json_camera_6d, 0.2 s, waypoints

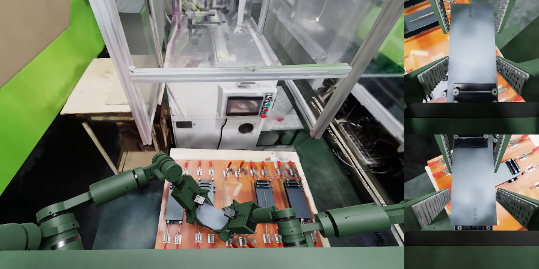R 70 352 784, -44 42 80, 44 -67 60, 84. L 20 340 809, 46 74 50, -44 68 -59, 81. Base. Camera 984, 0 -66 -75
{"right": {"position": [0.070, 0.352, 0.784], "rotation": [-0.781, -0.615, -0.107, 0.444, -0.668, 0.597], "gripper": 0.084}, "left": {"position": [0.020, 0.340, 0.809], "rotation": [0.773, -0.052, -0.632, -0.439, 0.675, -0.593], "gripper": 0.081}, "base": [0.000, 0.000, 0.000]}

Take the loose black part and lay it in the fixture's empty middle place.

{"right": {"position": [0.070, 0.353, 0.786], "rotation": [-0.780, -0.617, -0.108, 0.445, -0.667, 0.597], "gripper": 0.085}, "left": {"position": [0.020, 0.340, 0.809], "rotation": [0.772, -0.052, -0.634, -0.440, 0.675, -0.592], "gripper": 0.041}, "base": [0.000, 0.000, 0.000]}
